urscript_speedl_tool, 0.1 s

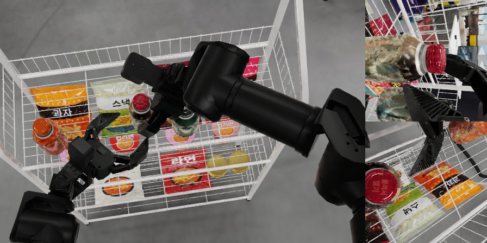R -89 1027 415, -45 88 14, 31 1 95, 89. L -112 1076 402, 62 26 74, 77 0 -64, 90. Camera 1112, 0 94 35, 100 0 0

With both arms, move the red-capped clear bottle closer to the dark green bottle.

speedl(in_tool([-0.002, 0.001, 0.029, 0.00, 0.00, 0.00]), a=5) # right
rq_move(13) # right
speedl(in_tool([0.005, 0.005, 0.033, -0.01, 0.02, -0.03]), a=5) # left
rq_move(15) # left
